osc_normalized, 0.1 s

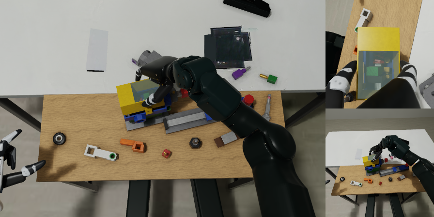R 485 98 167, -33 43 -84, 94 26 -24, 66, tips 11 54 189, 28 135 188, 7 87 132, -14 98 127, -34 112 121. L 322 350 229, 57 -82 0, 69 48 54, 79, tips 7 79 193, -4 159 194, 15 94 146, 37 102 140, 57 114 131. Camera 180 39 1017, 29 0 -96, 1 -100 0

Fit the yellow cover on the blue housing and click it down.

[-0.006, -0.006, -0.005, 0.011, -0.034, 0.000, 0.58, 0.000, 0.000, 0.000, 0.000, 0.000, 0.000, 0.000, 0.000, 0.000, 0.000, 0.000, 0.000, 0.000, 0.000, 0.000, 0.000, 0.000, 0.000, 0.000, 0.000, 0.000, -0.70, 0.000, 0.000, 0.000, 0.000, 0.000, 0.000, 0.000, 0.000, 0.000, 0.000, 0.000, 0.000, 0.000, 0.000, 0.000]
